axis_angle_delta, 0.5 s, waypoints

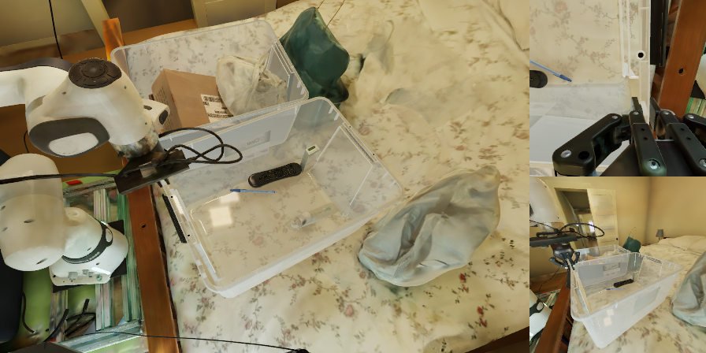R 252 39 218, 2 -4 -100, -98 -18 -1, 13. Camera 401 -362 908, 12 45 -89, 97 -26 0

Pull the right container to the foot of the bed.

position: -1.1 1.0 -0.4; rotation: 0.89 0.46 -0.03 2.4; gripper: 0.0
